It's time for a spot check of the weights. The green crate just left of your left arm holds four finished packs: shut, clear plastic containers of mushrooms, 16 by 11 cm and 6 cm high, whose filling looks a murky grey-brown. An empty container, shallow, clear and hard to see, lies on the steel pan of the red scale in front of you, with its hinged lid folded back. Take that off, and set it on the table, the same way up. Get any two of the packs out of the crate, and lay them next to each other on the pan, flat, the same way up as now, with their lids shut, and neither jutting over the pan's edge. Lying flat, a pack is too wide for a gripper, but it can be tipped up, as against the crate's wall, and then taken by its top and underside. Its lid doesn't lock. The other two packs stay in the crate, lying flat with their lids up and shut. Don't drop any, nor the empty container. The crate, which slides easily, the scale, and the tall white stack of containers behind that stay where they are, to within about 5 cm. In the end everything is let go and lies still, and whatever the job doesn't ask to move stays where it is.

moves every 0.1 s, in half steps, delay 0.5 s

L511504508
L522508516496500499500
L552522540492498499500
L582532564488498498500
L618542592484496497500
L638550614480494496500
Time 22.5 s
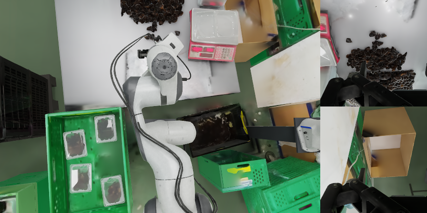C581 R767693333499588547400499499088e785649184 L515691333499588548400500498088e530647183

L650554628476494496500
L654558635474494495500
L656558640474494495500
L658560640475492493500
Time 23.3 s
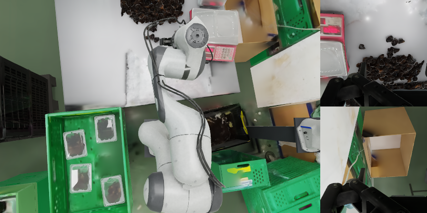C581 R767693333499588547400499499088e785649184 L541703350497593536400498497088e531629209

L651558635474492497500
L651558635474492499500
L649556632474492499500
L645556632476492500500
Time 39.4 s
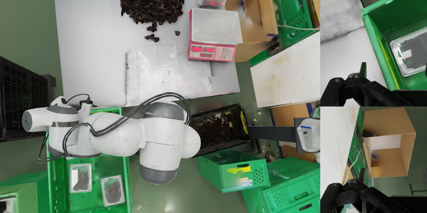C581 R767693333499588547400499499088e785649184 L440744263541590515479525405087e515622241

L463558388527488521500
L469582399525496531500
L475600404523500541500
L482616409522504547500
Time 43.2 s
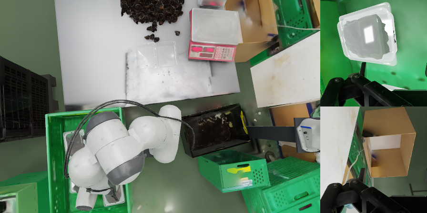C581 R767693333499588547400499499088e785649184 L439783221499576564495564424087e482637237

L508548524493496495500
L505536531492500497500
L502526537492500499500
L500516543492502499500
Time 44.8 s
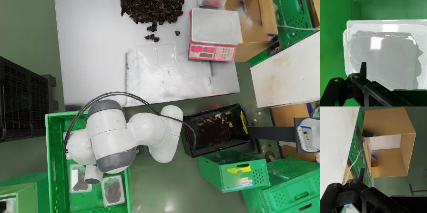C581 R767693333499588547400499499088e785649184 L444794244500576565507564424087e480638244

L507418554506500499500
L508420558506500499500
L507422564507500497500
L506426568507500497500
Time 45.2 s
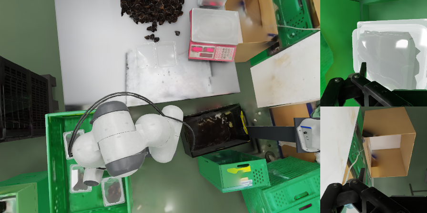C581 R767693333499588547400499499088e785649184 L444788243500576565507565424087e486634243

L505430572506502499500
L510440571506502499500
L509446575506502499500
L512460569507502497500
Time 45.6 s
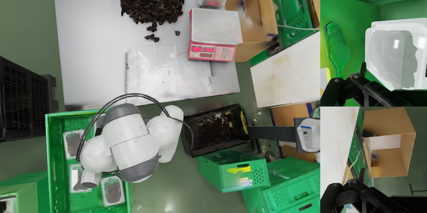C581 R767693333499588547400499499088e785649184 L444779245500575566508566425088e495629240

L516474558503502494500
L520486544501502494500
L522494538501502494500
L523498533499502494500
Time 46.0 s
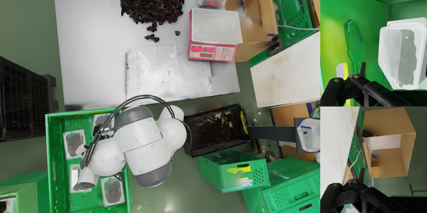C581 R767693333499588547400499499088e785649184 L443772248499574567507567426088e503625238

L523500531499502494500
L524504527499502494500
L523508520499502494500
L524512514499502494500
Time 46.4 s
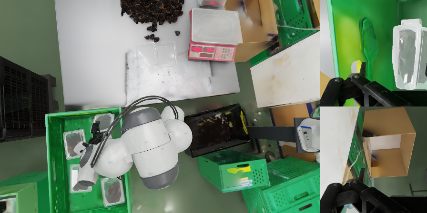C581 R767693333499588547400499499088e785649184 L442768252498573569507569427087e508624237

L523514510497502493500
L523514508497502493500
L523516508497502493500
L523516508497502493500
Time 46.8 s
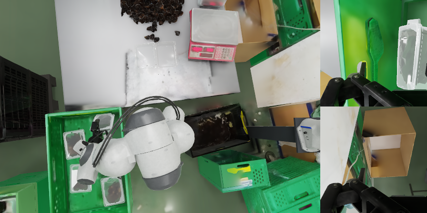C581 R767693333499588547400499499088e785649184 L441766255498572569507569428087e510623237

L523516508497502493500
L523516508497502493500
L523516508497502493500
L523516508497502493500
L523516508497502493500
L520510512499502494500
L517506517499502494500
L514502523
L512498526501502494500
L510496526
L508496524503502496500
L504496521
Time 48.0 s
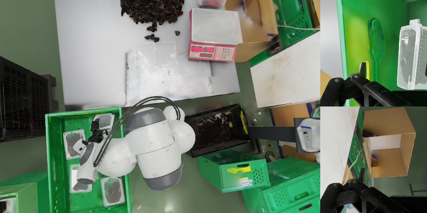C581 R767693333499588547400499499088e785649184 L441766255498572569507569428087e511623237

L503496519
L502494513
L500490510
L499488508
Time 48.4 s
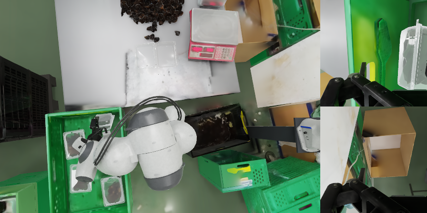C581 R767693333499588547400499499088e785649184 L441764259499572570507570429087e512623237

L497486504
L498488500
L499492496
L499494492
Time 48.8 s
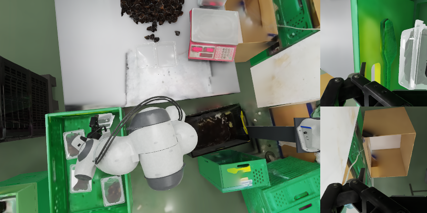C581 R767693333499588547400499499088e785649184 L441763261500571570507570429087e512623237

L499494492
L499494492
L499494492
L499496492
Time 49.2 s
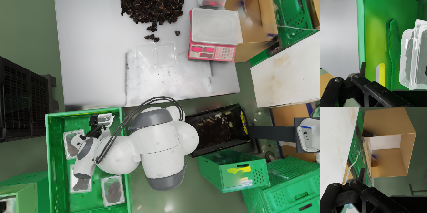C581 R767693333499588547400499499088e785649184 L441762262500571571507571429087e513623237

L499496492
L499498492
L499498492
L499500494
L499500496
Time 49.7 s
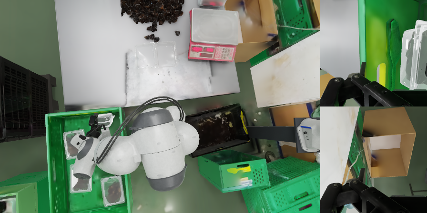C581 R767693333499588547400499499088e785649184 L441761263501571571507570429087e514623237

hold
hold
hold
hold
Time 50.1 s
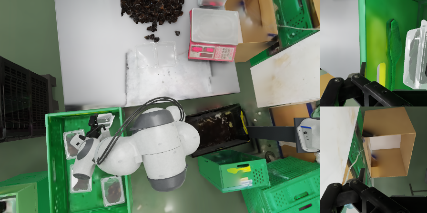C581 R767693333499588547400499499088e785649184 L441761262500571570508570429087e514623236

hold
L501504496498500500500
L501508492494500499500
L502510488490500500500
L501512484486500499500
L500512488488500500500
L499508494490500500500
L498506498494498501500
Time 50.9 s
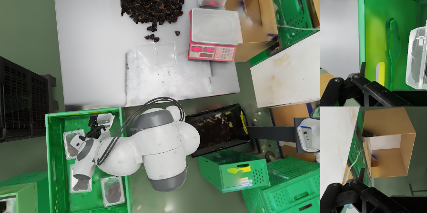C581 R767693333499588547400499499088e785649184 L441761262500571570508570429087e515623236

L498506500494498501500
L498506500
L498506500
L498504502
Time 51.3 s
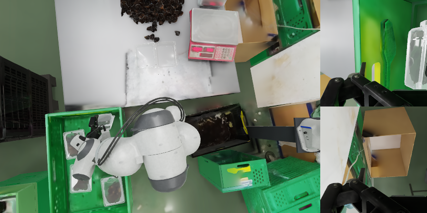C581 R767693333499588547400499499088e785649184 L441762260501573568508568427087e515622236

hold
hold
hold
hold
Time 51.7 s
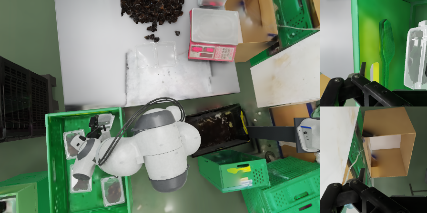C581 R767693333499588547400499499088e785649184 L441762259501574567508567426087e515622236

hold
L506506503
L511510504502500498500
L511510498504500499496
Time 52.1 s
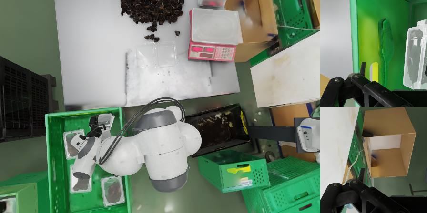C581 R767693333499588547400499499088e785649184 L441762260500575566508566425087e516622236

L510510492
L509510485504500501486
L508510479504502501490
L509512475504502501479
L509514471504504501488
L510516469504504501477
L510516469504504501487
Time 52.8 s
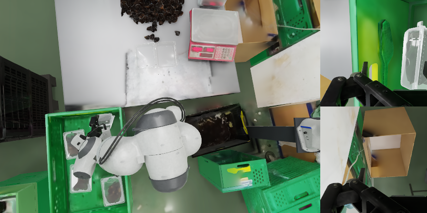C581 R767693333499588547400499499088e785649184 L442763259500575566509566425082e516622236

L509518471502506500475
L509518471500506500484
L507520473498506500474
L505522470494506499481
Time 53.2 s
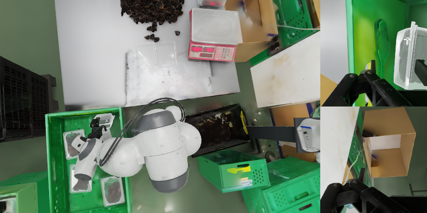C581 R767693333499588547400499499088e785649184 L442763257499575566510565425061e516622236

L505524470490506498470
L503524470486506499479
L502520478488504498481
L502514486492502499489
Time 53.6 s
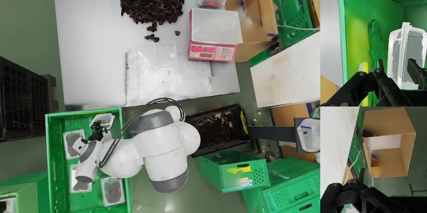C581 R767693333499588547400499499088e785649184 L442765255499576565510565424037e515622236

L504516489492502497500
L506516491494502497500
L505516493
L505516495
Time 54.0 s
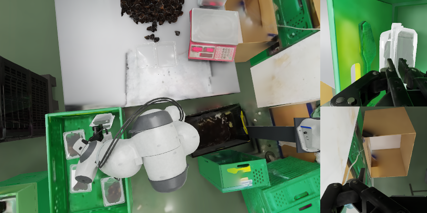C581 R767693333499588547400499499088e785649184 L443766252500579562509561422009e514623236

L503512496
L501508496
L498506498
L498504498
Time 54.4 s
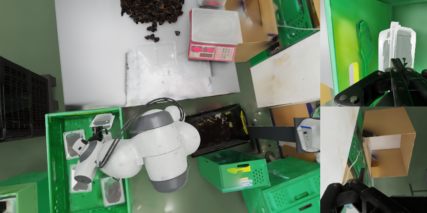C581 R767693333499588547400499499088e785649184 L443766251500580560508560420003e515623236

hold
hold
hold
hold
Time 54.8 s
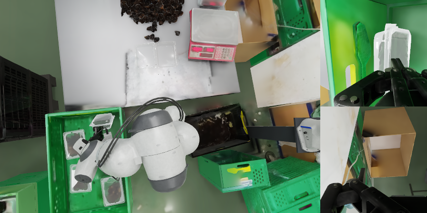C581 R767693333499588547400499499088e785649184 L443768250501581559509559420003e514623236

hold
hold
hold
hold
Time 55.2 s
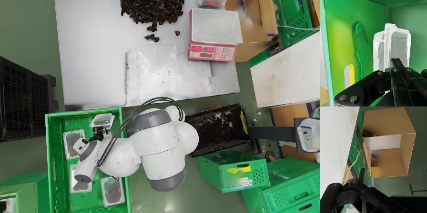C581 R767693333499588547400499499088e785649184 L443768250501581559509558419003e513623236

hold
hold
hold
L504500503494500501497
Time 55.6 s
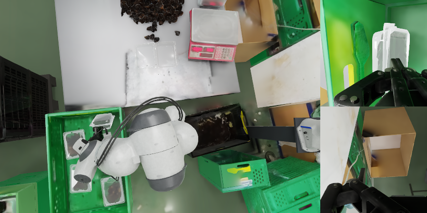C581 R767693333499588547400499499088e785649184 L443768250502581559509558419003e513623236

L506504503486500499497
L505506497478500498514
L505506493472496497508
L508508489480494498518
L509510494490494500509
L511512494516494503520
L511514496536494504511
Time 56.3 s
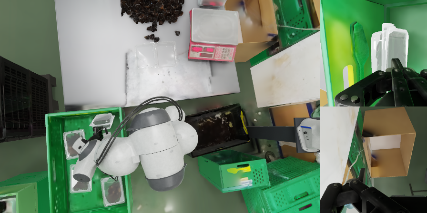C581 R767693333499588547400499499088e785649184 L443769250503582557507556418001e513623237

L511518496556496506520
L505522493562498507511
L498520489544498506510
L492518490526498505500
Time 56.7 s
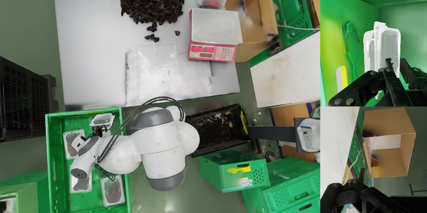C581 R767693333499588547400499499088e785649184 L443770248504586550508550414020e513623237

L487510496511498504500
L488502500506498503500
L487502502
L488502500
